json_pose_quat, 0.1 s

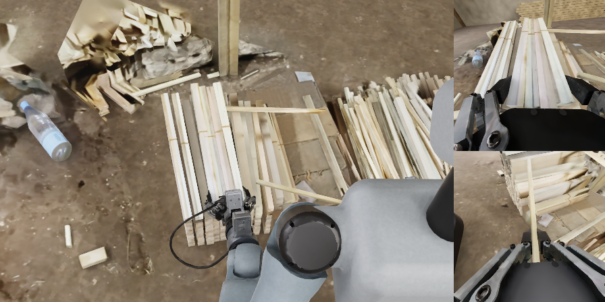R 315 -2 223, 26 70 -67, 96 -23 12, 12. L 339 349 269, 89 19 -41, 19 -98 -4, 92. Camera -343 343 1507, 55 0 -84, 0 -100 0
{"right": {"position": [0.315, -0.002, 0.223], "rotation": [0.204, -0.702, -0.584, -0.352], "gripper": 0.012}, "left": {"position": [0.339, 0.349, 0.269], "rotation": [0.070, -0.838, -0.067, -0.538], "gripper": 0.092}}

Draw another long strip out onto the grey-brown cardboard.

{"right": {"position": [0.315, -0.017, 0.223], "rotation": [0.199, -0.723, -0.560, -0.353], "gripper": 0.000}, "left": {"rotation": [0.070, -0.837, -0.067, -0.538], "gripper": 0.055}}
